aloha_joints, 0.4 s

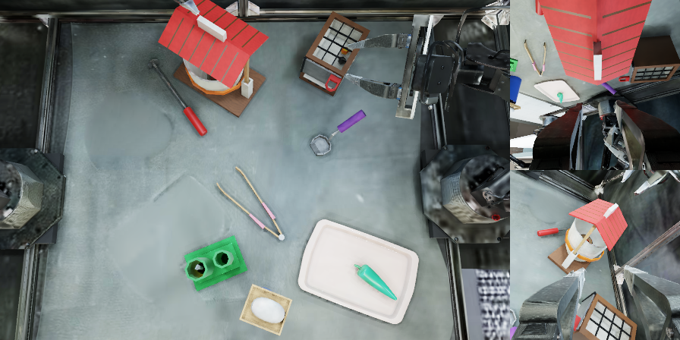R joints -53 -36 57 89 36 -136, 183 -180 251, 25 92 -32, 85 -5 53, 37. L joints 50 23 -33 -32 94 -101, 278 63 274, -31 -44 -84, 82 -57 0, 33. Camera -122 -7 845, 21 -2 -98, -1 -100 2
[0.868, 0.407, -0.575, -0.565, 1.646, -1.764, 0.50, -0.932, -0.624, 1.000, 1.552, 0.636, -2.369, 0.57]

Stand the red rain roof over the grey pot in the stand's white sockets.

[0.880, 0.413, -0.613, -0.569, 1.677, -1.783, 0.52, -0.932, -0.624, 1.000, 1.552, 0.636, -2.369, 0.59]
